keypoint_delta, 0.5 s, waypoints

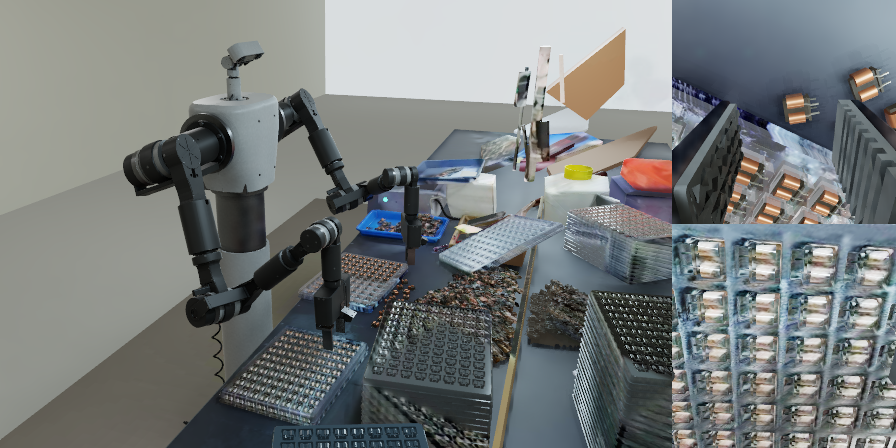R -4 777 1319, 3 100 -2, -35 -1 -94, 80. L 243 791 1830, 1 100 -4, 6 -4 -100, 33. Camera 874, 0 34 94, 100 0 0

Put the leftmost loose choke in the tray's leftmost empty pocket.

L480516479500503513492499503
